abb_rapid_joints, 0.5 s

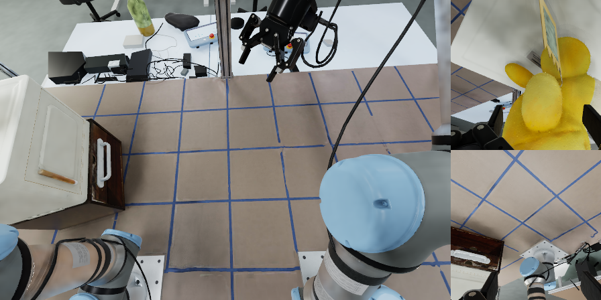R joints 93 -58 31 -37 -61 44, 549 -84 457, -43 48 -76, -74 -67 0, 88. L joints -12 -85 -64 -141 54 -61, 359 620 562, 50 -36 -79, 58 82 -1, 87. Camera 185 -20 792, 42 3 -91, -3 -100 -5
T_ROB_R: MoveAbsJ [93.0,-58.2,30.7,-36.6,-60.6,43.7], vmax, fine, tool0;
T_ROB_R: g_MoveTo 87.6;
T_ROB_L: MoveAbsJ [-12.5,-84.9,-64.4,-140.5,53.8,-60.8], vmax, fine, tool0;
T_ROB_L: g_MoveTo 87.1;

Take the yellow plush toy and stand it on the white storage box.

T_ROB_R: g_MoveTo 87.3;
T_ROB_L: MoveAbsJ [-6.5,-92.6,-45.3,-156.1,56.2,-53.5], vmax, fine, tool0;
T_ROB_L: g_MoveTo 87.5;
